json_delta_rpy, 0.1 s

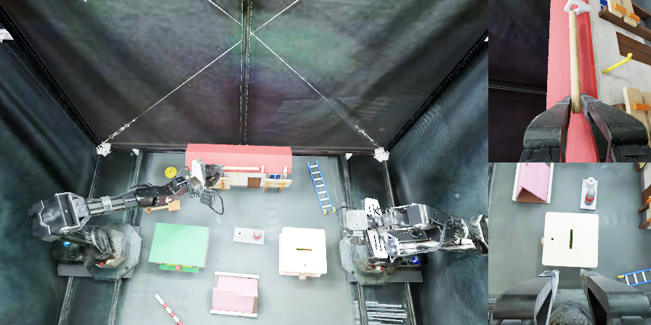R -3 -301 341, 0 46 -89, 100 1 0, 20. L 255 71 212, 54 -78 -31, -50 1 -87, 9. Camera -216 4 1238, 43 -1 -90, 2 -100 2

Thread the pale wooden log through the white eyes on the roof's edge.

{"left": {"rotation": {"roll": -0.3, "pitch": 0.0, "yaw": 0.1}, "grip": 0.00}}
